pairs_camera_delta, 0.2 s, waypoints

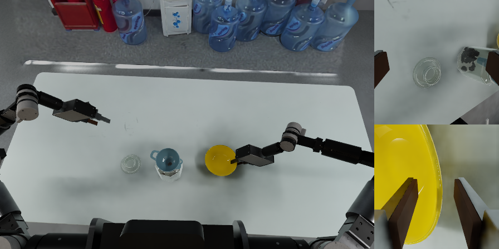R 227 178 1161, -51 35 78, 85 31 42, 27. L -358 -12 1033, 55 32 77, 83 -10 -55, 74. Camera 1162, 1 -44 -90

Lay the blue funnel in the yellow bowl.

R: position x=+5 y=-3 z=-9 grip=+1 | L: position x=+0 y=+0 z=+0 rotation rx=+0.0 ry=+0.0 rz=-0.1 grip=+1
